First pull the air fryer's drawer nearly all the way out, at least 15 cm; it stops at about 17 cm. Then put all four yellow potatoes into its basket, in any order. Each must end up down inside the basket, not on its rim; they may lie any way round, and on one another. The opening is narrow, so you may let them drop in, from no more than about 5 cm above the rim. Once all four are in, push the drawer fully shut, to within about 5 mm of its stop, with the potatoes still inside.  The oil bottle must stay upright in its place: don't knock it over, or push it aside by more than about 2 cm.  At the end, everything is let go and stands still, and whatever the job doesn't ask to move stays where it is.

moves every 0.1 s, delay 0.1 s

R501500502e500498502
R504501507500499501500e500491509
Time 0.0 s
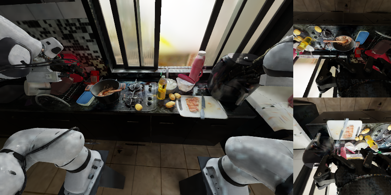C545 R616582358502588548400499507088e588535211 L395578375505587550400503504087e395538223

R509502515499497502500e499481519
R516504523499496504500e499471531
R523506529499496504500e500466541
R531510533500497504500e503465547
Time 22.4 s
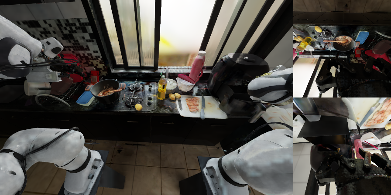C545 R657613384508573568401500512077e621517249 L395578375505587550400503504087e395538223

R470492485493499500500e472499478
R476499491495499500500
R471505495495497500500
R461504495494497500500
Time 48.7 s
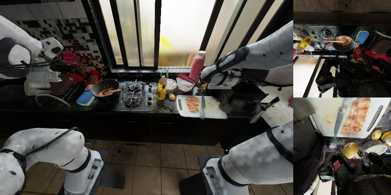C545 R620630410503588547400501505061e599512288 L395578375505587550400503504087e395538223

R543469483511503500490
R536475486509502500490
R531481488508502500490
R527483490507502500490
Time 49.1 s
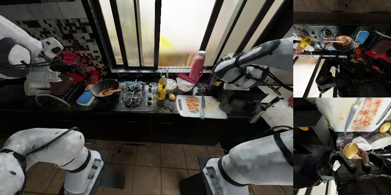C545 R636620404507581558400501509061e603510277 L395578375505587550400503504087e395538223

R516489493505501500490
R519493492505500500490
R525495492507501500490
R535495488509502500490
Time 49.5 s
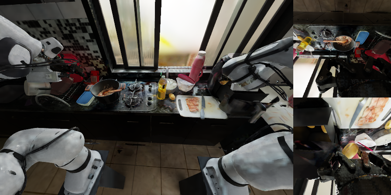C545 R647616401510576564401503512061e609511272 L395578375505587550400503504087e395538223

R518496492506501501490
R518501494505501501490
R525503494506502500490
R534504491509501500490
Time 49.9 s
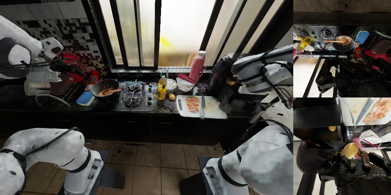C545 R658615398513570570401503516061e621514266 L395578375505587550400503504087e395538223

R520503493506500501490
R518508495505500501490
R523510498504501500490
R529514496506501501490
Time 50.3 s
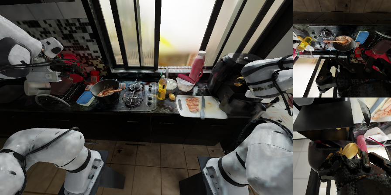C545 R669616396515564576402502517061e636521261 L395578375505587550400503504087e395538223

R520511496504500501490
R511512500
R506514502500500501490
R509515502
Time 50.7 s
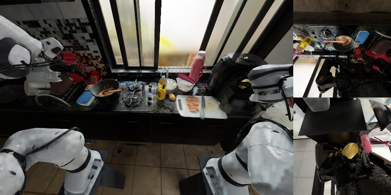C545 R677621395515561578402501518061e646528258 L395578375505587550400503504087e395538223

R508513500
R505511501501499501490
R501509502
R501508501
